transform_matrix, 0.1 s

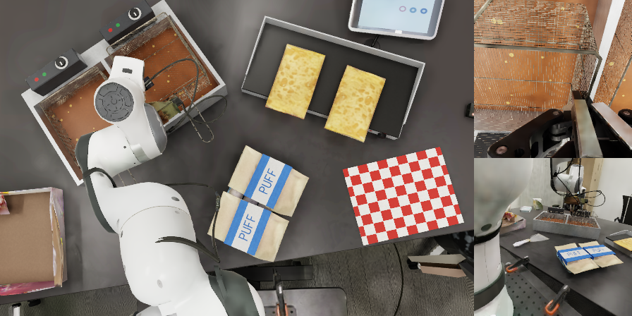R 752 325 155, 35 22 -91, -59 80 -3, 5. Camera 451 -1 1072, 13 5 -99, 1 -100 -5
matrix: -0.725 -0.593 0.350 0.752 -0.552 0.804 0.220 0.325 -0.412 -0.034 -0.910 0.155; gripper: 0.005

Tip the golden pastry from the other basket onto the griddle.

matrix: -0.718 -0.599 0.354 0.751 -0.555 0.800 0.227 0.323 -0.419 -0.033 -0.907 0.128; gripper: 0.000
